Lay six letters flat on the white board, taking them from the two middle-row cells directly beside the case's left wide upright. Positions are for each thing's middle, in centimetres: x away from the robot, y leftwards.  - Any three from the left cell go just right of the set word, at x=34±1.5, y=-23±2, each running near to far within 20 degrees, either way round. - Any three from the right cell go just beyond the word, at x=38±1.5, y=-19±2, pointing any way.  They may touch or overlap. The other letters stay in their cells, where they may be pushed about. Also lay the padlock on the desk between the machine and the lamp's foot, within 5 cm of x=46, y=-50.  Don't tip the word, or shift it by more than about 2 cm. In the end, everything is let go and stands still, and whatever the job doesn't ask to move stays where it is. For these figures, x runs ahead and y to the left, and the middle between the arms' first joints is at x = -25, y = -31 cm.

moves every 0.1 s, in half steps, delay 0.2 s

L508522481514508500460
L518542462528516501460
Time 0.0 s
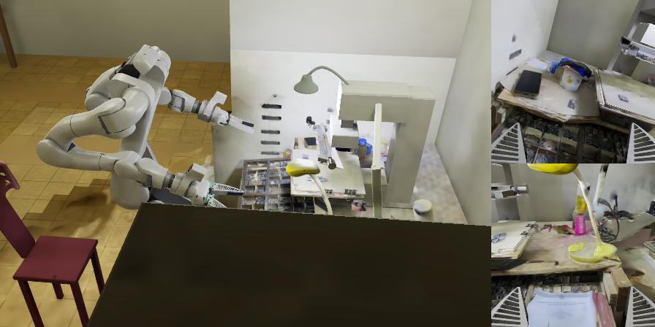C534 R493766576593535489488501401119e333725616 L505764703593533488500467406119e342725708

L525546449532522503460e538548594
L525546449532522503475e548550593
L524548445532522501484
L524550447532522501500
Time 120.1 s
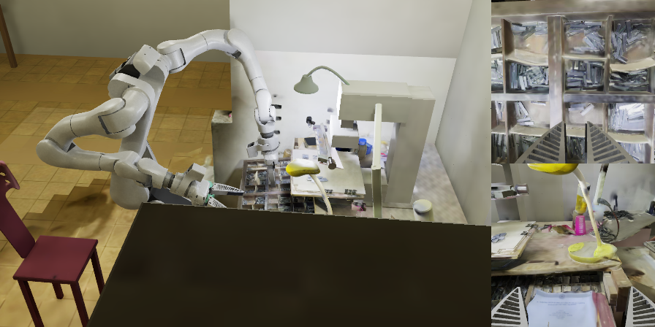C534 R493766576593535489488501401119e333725616 L529825686514599492508507599022e488673736

L496502498
L498502498
hold
L498502498
L498502498
L498502498
L498502498
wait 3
L500510498490498501478
L500518498484494502478
L501526508486494503495
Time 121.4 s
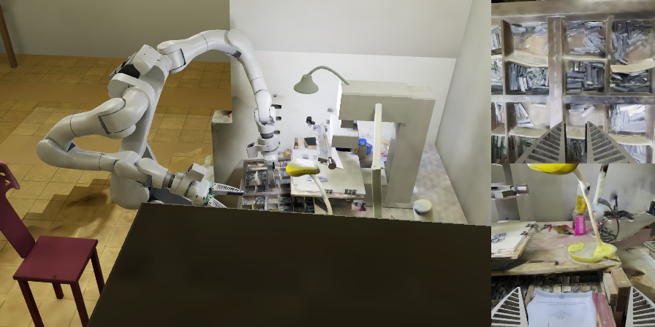C534 R493766576593535489488501401119e333725616 L529826685514599491508508599013e488674736

L503530508490498503500
L501530508
L499526506
L498522502
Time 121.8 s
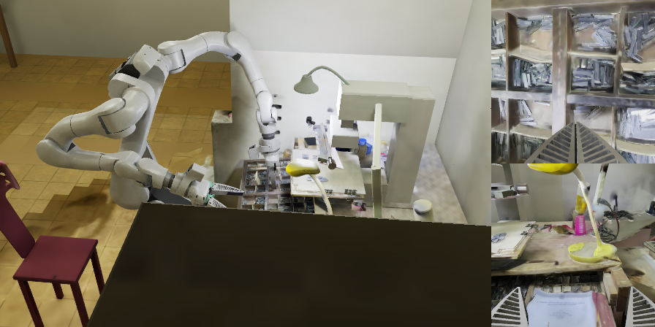C534 R493766576593535489488501401119e333725616 L531830685513598482506517598000e487677738

L500516502
L502512500
L504510500
L504510500
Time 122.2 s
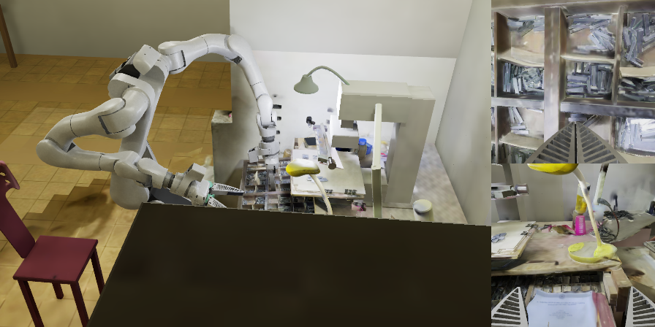C534 R493766576593535489488501401119e333725616 L530834685512598482506517598000e488680737

L502510500
L502508500
L502506500
L504502500
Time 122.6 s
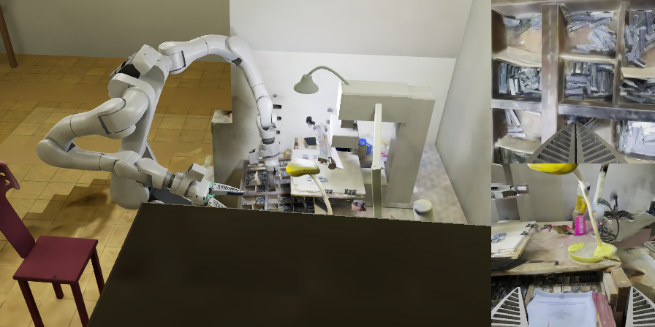C534 R493766576593535489488501401119e333725616 L530836685512598482506517598000e489681736

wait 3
L502502502
L502502502
hold
L502502502
hold
L500502500
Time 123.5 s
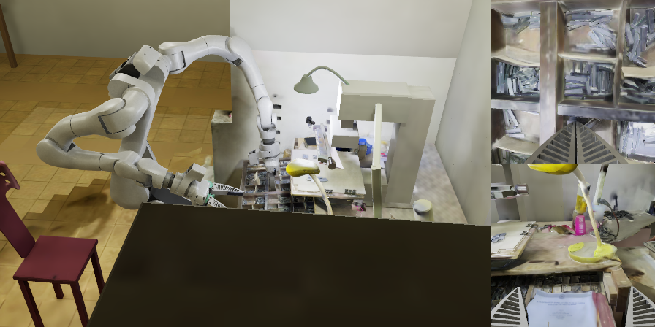C534 R493766576593535489488501401119e333725616 L530837685512598482506517598000e489682736

hold
L500502500
L500502502
L499502506
L497502508
L495502511
L495502509
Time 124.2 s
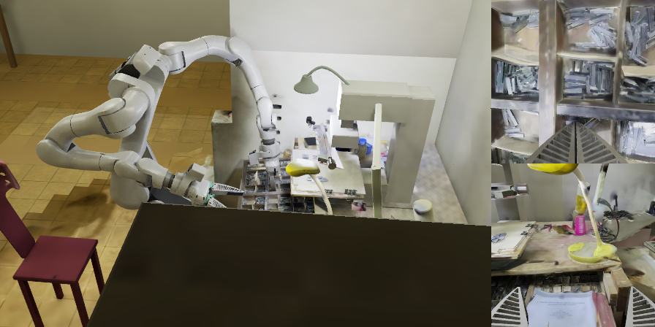C534 R493766576593535489488501401119e333725616 L531837686512598482506517598000e489682736

L495502507
L498502504
L500500504
L504500504
L506498501
L508498501
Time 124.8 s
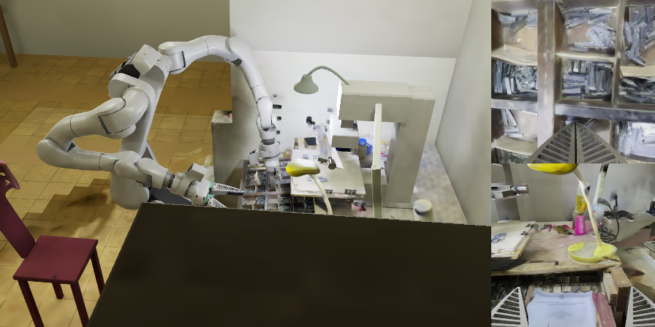C534 R493766576593535489488501401119e333725616 L531837686512598482506518598000e489682736

L508498501
L508500499
L506500497
hold
